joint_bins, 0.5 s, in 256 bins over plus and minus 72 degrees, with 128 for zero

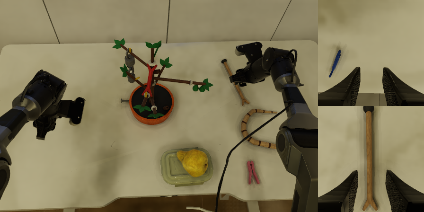R joints -1 140 -122 8 56 -25, 570 -296 59, 37 12 -92, 30 -95 0, 39. L joints -12 108 -78 22 64 69, 375 303 97, 7 33 -94, -100 4 -6, 31. Camera -2 0 855, 50 -2 -86, 1 -100 3

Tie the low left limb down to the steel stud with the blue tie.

128 128 128 128 128 128 102 136 159 88 132 130 176 77
